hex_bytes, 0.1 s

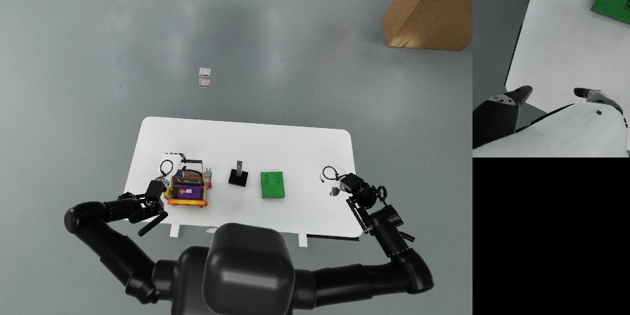R 396 1003 311, 6 98 -16, -34 17 93, 51, tips -18 108 204, -17 181 219, -32 110 174, -53 115 167, -72 125 156. L -208 1018 420, 52 79 32, 0 -37 93, 9, tips 30 118 189, 33 165 198, 39 126 148, 60 131 142, 82 134 135. Camera 1247, 1 91 41, 100 -1 0

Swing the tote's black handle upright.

80080080080080080074980080080080080080080080080080080080080080080083180983B8F57D97A3D4B800800800800800800800800800800800800800800800
